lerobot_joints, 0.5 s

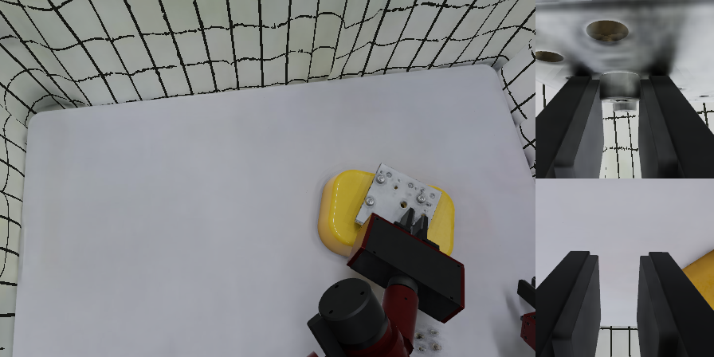R joints 96 -107 72 117 -18 -88 1, 359 -351 80, 61 9 -79, -14 99 1, 14. L joints -135 -123 -36 40 9 -42 -36, 476 -153 121, 67 -46 -58, 57 82 1, 13. Camera 376 111 720, 30 -5 -95, -7 -100 3
{"right_j1.pos": 95.9, "right_j2.pos": -106.9, "right_j3.pos": 72.0, "right_j4.pos": 116.8, "right_j5.pos": -18.4, "right_j6.pos": -88.5, "right_j7.pos": 1.3, "right_grip.pos": 18, "left_j1.pos": -135.2, "left_j2.pos": -122.7, "left_j3.pos": -36.1, "left_j4.pos": 39.8, "left_j5.pos": 8.9, "left_j6.pos": -41.8, "left_j7.pos": -36.4, "left_grip.pos": 17}

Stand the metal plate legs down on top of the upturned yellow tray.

{"right_j1.pos": 95.9, "right_j2.pos": -106.9, "right_j3.pos": 72.0, "right_j4.pos": 116.8, "right_j5.pos": -18.4, "right_j6.pos": -88.5, "right_j7.pos": 1.3, "right_grip.pos": 17, "left_j1.pos": -135.1, "left_j2.pos": -123.0, "left_j3.pos": -36.4, "left_j4.pos": 38.6, "left_j5.pos": 9.5, "left_j6.pos": -40.9, "left_j7.pos": -36.6, "left_grip.pos": 36}
